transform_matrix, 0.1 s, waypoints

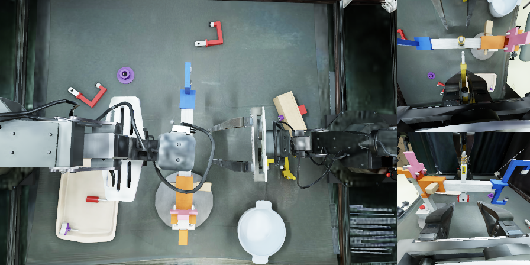R 7 -62 150, -3 98 -17, 100 3 2, 57. L -1 74 217, -3 -25 -97, -100 4 2, 10. Camera -3 -2 699, 7 -5 -100, 0 -100 5
right matrix: -0.028 0.999 -0.027 0.007 0.173 0.032 0.984 -0.062 0.984 0.023 -0.174 0.150; gripper: 0.057
left matrix: -0.031 -0.999 -0.028 -0.001 -0.968 0.037 -0.247 0.074 0.248 0.020 -0.969 0.217; gripper: 0.010

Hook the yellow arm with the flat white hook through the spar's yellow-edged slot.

right matrix: -0.023 0.999 -0.028 0.007 0.179 0.031 0.983 -0.061 0.984 0.018 -0.179 0.150; gripper: 0.058
left matrix: -0.025 -1.000 -0.019 0.003 -0.964 0.029 -0.264 0.069 0.264 0.012 -0.964 0.222; gripper: 0.000
